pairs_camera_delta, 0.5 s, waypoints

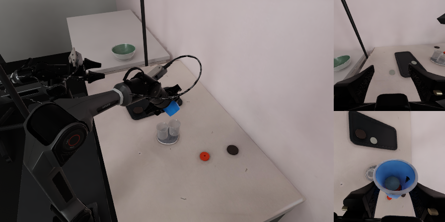R 7 -23 780, 30 18 94, 79 -60 -13, 59. L -312 -186 978, 89 -7 45, 39 64 -67, 94. Camera 702, 0 -73 -69

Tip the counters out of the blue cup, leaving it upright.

R: position x=-19 y=+69 z=-33 rotation rx=-16.5 ry=-8.2 rz=-4.5 grip=-18 | L: position x=+0 y=+0 z=+0
